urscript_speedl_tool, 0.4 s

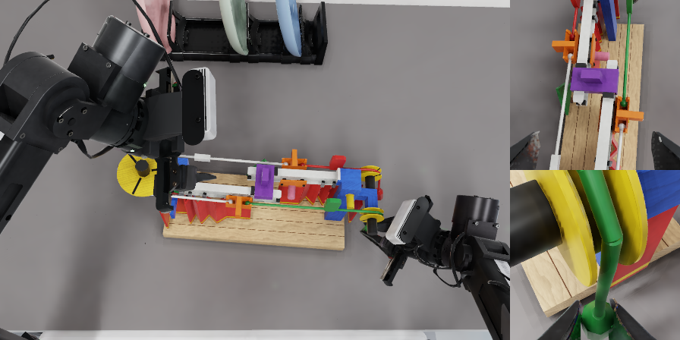R 239 787 250, -64 65 41, 55 0 84, 16. L -38 534 270, 58 80 15, 4 16 -99, 59. Camera 853, 4 91 42, 100 -4 0

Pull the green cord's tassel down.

speedl(in_tool([-0.036, -0.001, 0.034, -0.01, 0.00, 0.00]), a=5) # right
rq_move(255) # right
speedl(in_tool([0.000, 0.000, 0.000, 0.00, 0.00, 0.00]), a=5) # left
rq_move(77) # left
